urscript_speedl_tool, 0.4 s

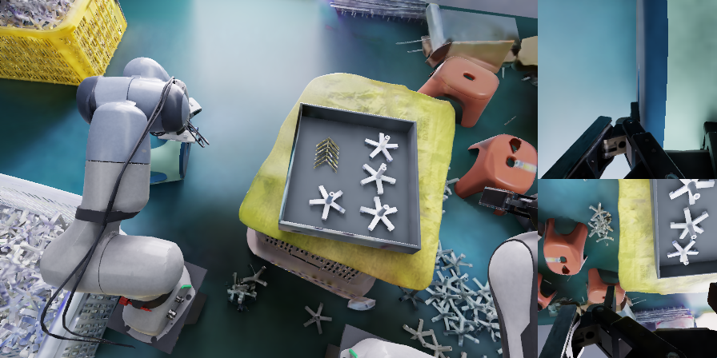R 455 537 198, 17 87 46, -95 1 33, 88. L -358 1136 704, -16 99 0, -99 -16 4, 47. Camera 1322, 1 91 42, 100 -1 0

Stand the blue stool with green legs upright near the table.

speedl(in_tool([0.000, 0.000, 0.000, 0.00, 0.00, 0.00]), a=5) # right
rq_move(1) # right
speedl(in_tool([-0.001, 0.009, -0.048, 0.00, 0.00, 0.00]), a=5) # left
rq_move(238) # left
